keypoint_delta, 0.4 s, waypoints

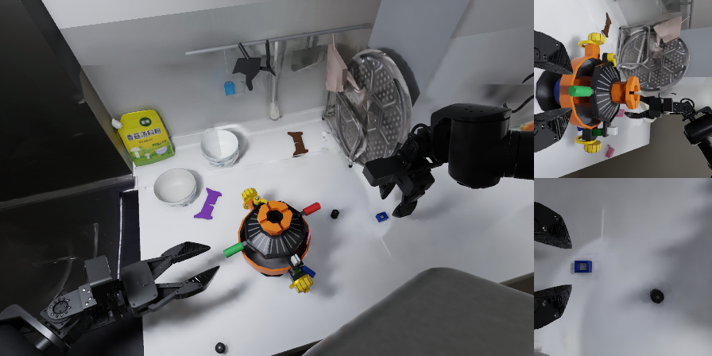R 325 690 383, -1 100 -1, -32 1 95, 47. L -117 599 206, 84 25 48, 50 0 -87, 43. Camera 766, 0 83 56, 100 0 0

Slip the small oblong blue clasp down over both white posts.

R501559499502500496500500505 L500500500498500504502500496
